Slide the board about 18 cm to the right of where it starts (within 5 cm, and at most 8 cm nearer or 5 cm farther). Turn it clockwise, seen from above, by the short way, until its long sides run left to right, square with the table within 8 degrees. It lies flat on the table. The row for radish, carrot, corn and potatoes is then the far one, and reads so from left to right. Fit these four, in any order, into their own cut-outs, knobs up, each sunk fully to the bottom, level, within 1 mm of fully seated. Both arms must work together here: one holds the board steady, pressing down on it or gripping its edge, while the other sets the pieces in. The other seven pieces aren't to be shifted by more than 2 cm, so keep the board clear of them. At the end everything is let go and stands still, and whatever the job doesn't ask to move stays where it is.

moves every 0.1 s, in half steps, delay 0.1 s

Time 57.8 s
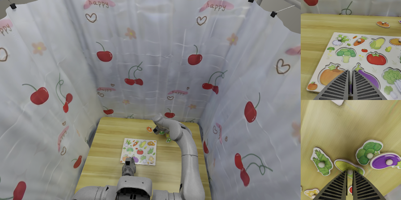C549 R543817427534592518453500588012e551691349 L458816367498565576600500503007e417750230

R494486496500494500490 L500496500
R488472497498486500490 L500490500496500500494
R480468501500474500490 L498492506
R470474502502466500490 L501494516
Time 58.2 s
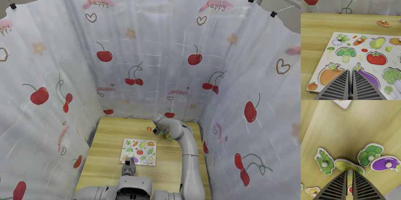C549 R541814426533592520446501584012e552687349 L458815366497567575600501503007e418751231

R466480498500464500490 L502494522
R468484500500462500490 L504496524
R468488498500462500490 L504496530
R468488496500462502490 L504496534
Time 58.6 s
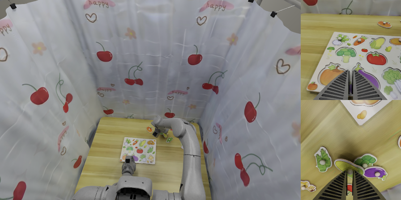C549 R534812425526592529425501567012e554679348 L458815370497567574600501503007e419753234

R468488498500462502490e518476495 L505496538
R468490496500464500490e516480495 L505496542
R464494495500464500490 L505496540
R466494496500462500490 L505494538
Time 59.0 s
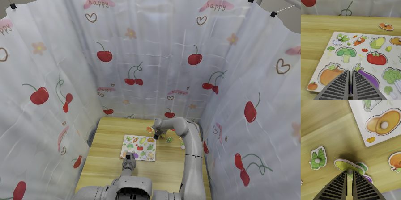C549 R527811424517592535410500544012e556674348 L458815376497567574600501503007e421756239

R468492496500462500490 L504494532
R468492496500462500490 L504496528
R468494496500462500490 L506496524
R468494496500464500490 L505496520
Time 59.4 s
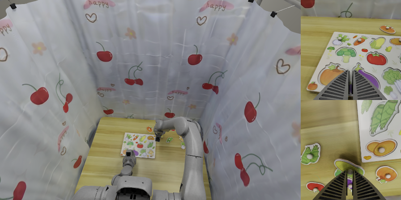C549 R520810423507592539401500517012e557670347 L458815381497567574600501503007e423759244

R468494494500464500490e512496497 L505500514
R468494494500462500490e514500497 L505504508504500498494
R468496494498464500490 L504504504
R470498494498464500490 L502504502
